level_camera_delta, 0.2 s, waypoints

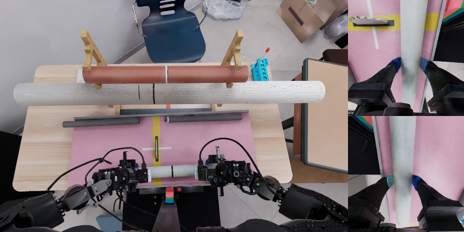R 150 746 9, -30 95 6, -5 -8 100, 42. L -132 743 -5, 29 95 11, 6 10 -99, 42. Camera 833, 2 96 29, 100 -2 0

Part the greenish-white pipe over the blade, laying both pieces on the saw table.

R500477501505500500458 L499478501504500501458
